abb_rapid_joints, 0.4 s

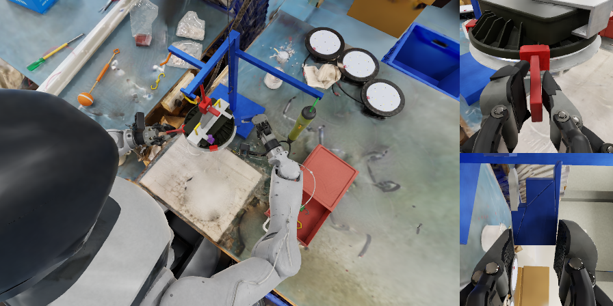R joints -31 -60 19 -51 -119 22 -39, 587 -65 160, 48 88 -3, 0 3 100, 39. L joints 110 -64 -87 -103 79 -34 27, 353 173 153, 72 -69 6, -69 -72 1, 10. Camera 190 -218 992, 25 18 -95, 58 -81 0
T_ROB_R: MoveAbsJ [-31.1,-59.9,18.6,-51.0,-118.6,22.1,-39.2], vmax, fine, tool0;
T_ROB_R: g_MoveTo 38.7;
T_ROB_L: MoveAbsJ [110.1,-64.1,-87.4,-103.2,79.5,-34.2,26.7], vmax, fine, tool0;
T_ROB_L: g_MoveTo 9.7;

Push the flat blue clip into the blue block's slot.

T_ROB_R: MoveAbsJ [-31.3,-59.7,18.4,-51.2,-118.7,21.8,-39.0], vmax, fine, tool0;
T_ROB_R: g_MoveTo 0.0;
T_ROB_L: g_MoveTo 0.0;
